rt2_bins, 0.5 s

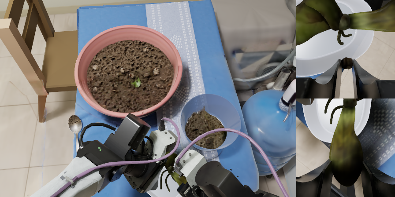R 137 -115 101, 42 40 -81, 68 -73 0, 41. L 173 -8 83, -6 -59 -80, -78 -47 40, 17. Camera 53 -2 824, 44 -2 -90, -8 -100 -2

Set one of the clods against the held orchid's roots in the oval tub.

0 129 130 125 131 127 130 158 128 127 121 133 132 127 227
